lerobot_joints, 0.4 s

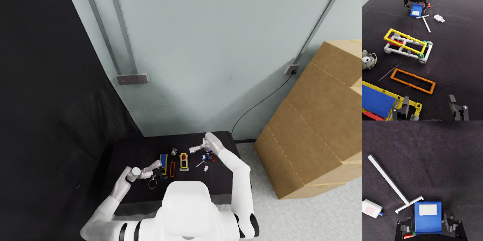R joints 75 22 -95 -43 4 19 67, 546 -220 22, 3 0 -100, 100 4 3, 56. L joints -17 59 34 -103 -28 22 -47, 393 141 96, 25 -73 -64, -95 -33 0, 71. Camera -58 14 1181, 67 -3 -74, -7 -100 -3
{"right_j1.pos": 75.1, "right_j2.pos": 21.6, "right_j3.pos": -94.6, "right_j4.pos": -43.2, "right_j5.pos": 4.2, "right_j6.pos": 18.6, "right_j7.pos": 67.4, "right_grip.pos": 79, "left_j1.pos": -17.4, "left_j2.pos": 58.7, "left_j3.pos": 34.2, "left_j4.pos": -102.7, "left_j5.pos": -27.5, "left_j6.pos": 22.0, "left_j7.pos": -47.1, "left_grip.pos": 100}

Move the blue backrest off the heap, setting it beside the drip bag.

{"right_j1.pos": 75.3, "right_j2.pos": 20.8, "right_j3.pos": -96.9, "right_j4.pos": -42.0, "right_j5.pos": 6.8, "right_j6.pos": 17.9, "right_j7.pos": 66.2, "right_grip.pos": 79, "left_j1.pos": -17.4, "left_j2.pos": 58.7, "left_j3.pos": 34.2, "left_j4.pos": -102.7, "left_j5.pos": -27.5, "left_j6.pos": 22.0, "left_j7.pos": -47.1, "left_grip.pos": 100}
